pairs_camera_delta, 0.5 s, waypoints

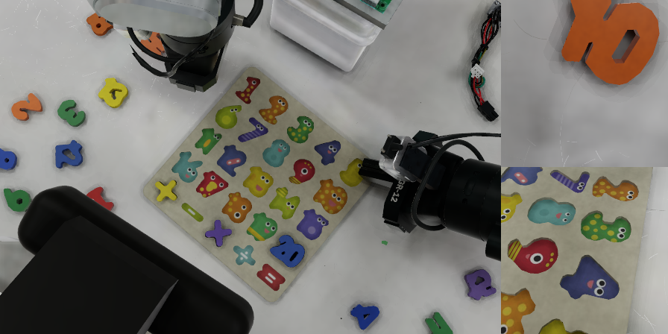R 158 6 819, -74 -23 63, 42 -89 17, 0. L -59 -143 828, 0 18 98, 27 -95 17, 35. Camera 826, 0 -18 -98

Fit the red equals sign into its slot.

R: position x=+1 y=+0 z=+2 rotation rx=-0.2 ry=+0.6 rz=+0.1 | L: position x=+15 y=+32 z=-69 rotation rx=-0.3 ry=-0.8 rz=-12.6 grip=-11
